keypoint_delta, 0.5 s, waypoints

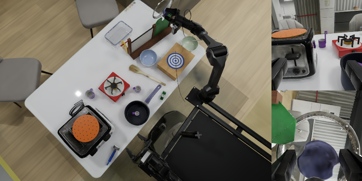R 210 911 761, -84 2 54, -9 -99 -12, 59. L -13 977 -64, -76 4 65, 65 12 75, 87. Camera 1154, 0 97 25, 100 0 0

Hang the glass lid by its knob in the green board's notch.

R507490501493440495507521503 L500500500
